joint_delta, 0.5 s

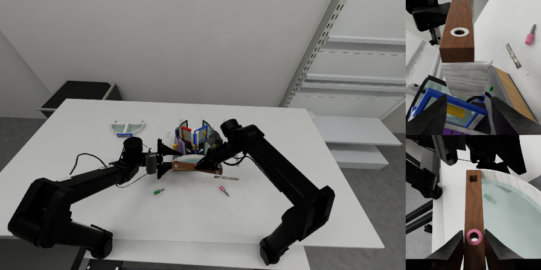R joints 28 99 90 -66 -55 -26, 247 -27 189, -20 81 -55, 82 -18 -55, 20. L joints -18 85 41 29 61 76, 304 58 143, 16 -97 -16, -54 4 -84, 43. Camera -59 -33 739, 64 -1 -77, 2 -100 3

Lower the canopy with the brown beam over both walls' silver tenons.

R500500500500500500480 L472525511533470482499
